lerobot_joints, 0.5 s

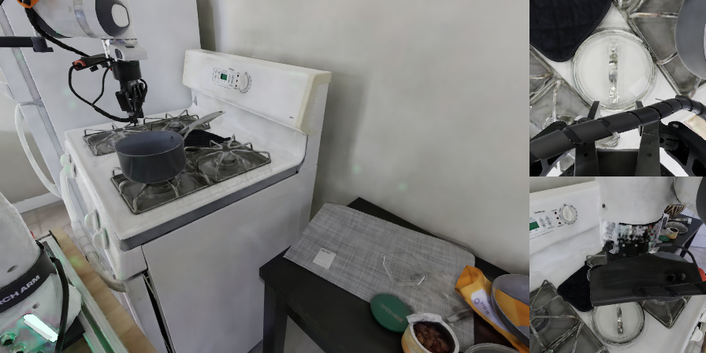R joints -6 1 46 -128 -1 129 88, 398 342 134, -2 1 -100, -73 -68 1, 45. Camera 65 -474 404, 65 55 -52, 66 -75 2
{"j1.pos": -5.8, "j2.pos": 1.0, "j3.pos": 46.2, "j4.pos": -128.0, "j5.pos": -0.7, "j6.pos": 128.6, "j7.pos": 87.7, "grip.pos": 51}

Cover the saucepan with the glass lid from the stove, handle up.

{"j1.pos": -5.8, "j2.pos": 3.4, "j3.pos": 45.9, "j4.pos": -127.0, "j5.pos": -4.2, "j6.pos": 129.4, "j7.pos": 90.3, "grip.pos": 51}
